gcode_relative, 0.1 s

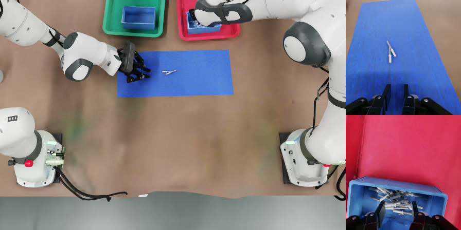R 548 -143 42, 2 -1 -100, 26 -97 2, 47. L 314 103 17, -7 -69 -72, -99 11 0, 24. Camera -158 -23 1257, 23 1 -97, 0 -100 -1

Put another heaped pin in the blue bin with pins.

T1 G91 G1 X0.0 Y0.0 Z0.0 A0.0 B0.0 C0.0 S7.1
T2 G91 G1 X0.0 Y0.0 Z0.0 A0.0 B0.0 C0.0 S24.3
